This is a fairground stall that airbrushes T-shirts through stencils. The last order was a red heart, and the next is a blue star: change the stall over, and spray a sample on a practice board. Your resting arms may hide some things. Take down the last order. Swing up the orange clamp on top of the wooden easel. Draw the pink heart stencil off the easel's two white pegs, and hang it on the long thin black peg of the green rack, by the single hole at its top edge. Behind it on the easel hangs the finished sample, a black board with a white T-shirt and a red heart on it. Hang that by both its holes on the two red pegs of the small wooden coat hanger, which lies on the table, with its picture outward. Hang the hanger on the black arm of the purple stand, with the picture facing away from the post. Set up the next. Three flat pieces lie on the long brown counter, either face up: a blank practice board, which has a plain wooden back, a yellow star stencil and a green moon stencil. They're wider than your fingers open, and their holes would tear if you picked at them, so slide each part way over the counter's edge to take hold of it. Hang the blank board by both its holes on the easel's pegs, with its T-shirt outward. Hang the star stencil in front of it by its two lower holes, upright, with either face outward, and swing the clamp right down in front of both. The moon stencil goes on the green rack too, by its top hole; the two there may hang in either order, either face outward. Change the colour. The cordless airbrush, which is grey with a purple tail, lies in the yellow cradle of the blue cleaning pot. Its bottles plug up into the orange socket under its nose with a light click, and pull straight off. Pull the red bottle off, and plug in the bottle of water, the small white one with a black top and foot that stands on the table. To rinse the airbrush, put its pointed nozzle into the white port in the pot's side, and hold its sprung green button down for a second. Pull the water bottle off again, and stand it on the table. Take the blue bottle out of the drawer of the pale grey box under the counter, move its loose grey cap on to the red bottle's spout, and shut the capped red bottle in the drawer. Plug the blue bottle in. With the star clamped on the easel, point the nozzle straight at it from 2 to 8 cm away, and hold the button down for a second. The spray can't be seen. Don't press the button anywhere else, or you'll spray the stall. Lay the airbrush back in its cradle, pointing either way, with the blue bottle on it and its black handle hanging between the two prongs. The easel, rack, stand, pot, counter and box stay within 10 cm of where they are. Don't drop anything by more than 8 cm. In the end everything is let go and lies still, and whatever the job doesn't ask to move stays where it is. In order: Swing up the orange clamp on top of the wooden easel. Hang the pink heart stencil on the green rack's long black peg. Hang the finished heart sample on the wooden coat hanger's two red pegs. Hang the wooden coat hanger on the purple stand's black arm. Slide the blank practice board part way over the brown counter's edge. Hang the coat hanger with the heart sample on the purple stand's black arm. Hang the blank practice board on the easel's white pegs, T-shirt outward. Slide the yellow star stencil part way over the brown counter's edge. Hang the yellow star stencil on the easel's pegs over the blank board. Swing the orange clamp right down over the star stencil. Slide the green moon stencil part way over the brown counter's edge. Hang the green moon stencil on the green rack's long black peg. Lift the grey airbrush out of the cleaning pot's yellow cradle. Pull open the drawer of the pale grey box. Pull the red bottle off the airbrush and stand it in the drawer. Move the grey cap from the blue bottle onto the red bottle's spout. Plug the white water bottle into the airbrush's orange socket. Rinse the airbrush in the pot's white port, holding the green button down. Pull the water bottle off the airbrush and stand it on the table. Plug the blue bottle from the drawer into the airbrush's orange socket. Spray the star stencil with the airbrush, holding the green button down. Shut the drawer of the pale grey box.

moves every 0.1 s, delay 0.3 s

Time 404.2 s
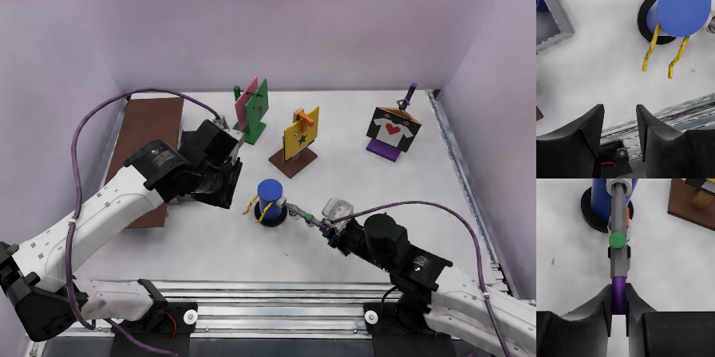C557 R527683332433543560555474580013 L474657339516587547596497471020

L568509486471455482500
L568511486471453485500
L567514486471452487500
L563519491475456490500
L559523495479460492500
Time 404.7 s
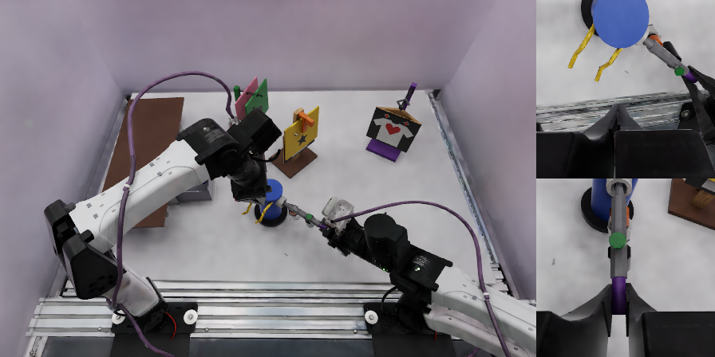C557 R527683332433543560555475580013 L498658338520593529596475513000

L539524498486471496500
L522523497491481498500
L507519500495489499500
L502518504498493499500
L499520502498496501500
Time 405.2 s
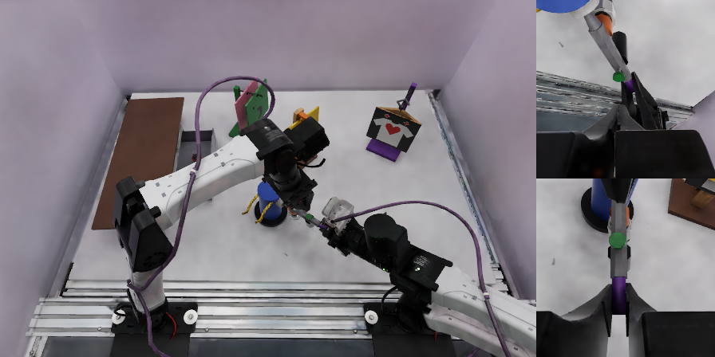C557 R527683332433543560555475580013 L520665337520597515578475557000

L499519501
L499517499
L498518499
L497517498498499502500
L497514498
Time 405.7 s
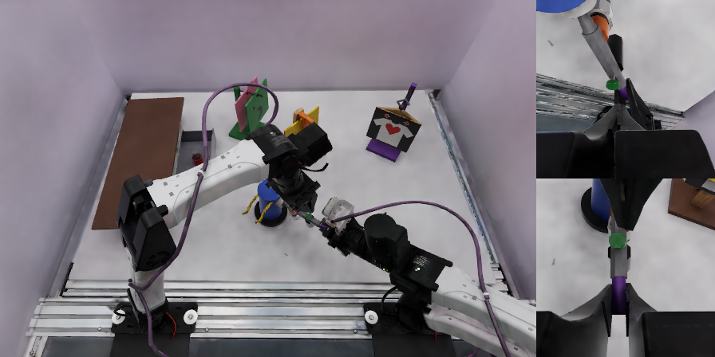C557 R527683332433543560555475580013 L522669338521597515574474562000

L497511498
L496511497
L496511497498499502500
L496510497498499502500
L498505498
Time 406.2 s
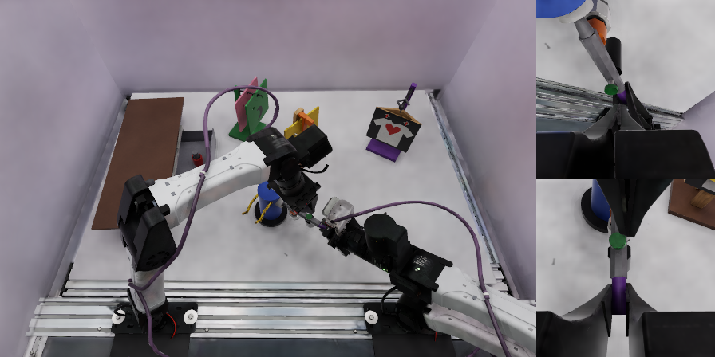C557 R527683332433543560555475580013 L523670339521596515574474562000

hold
hold
hold
hold
L500502500
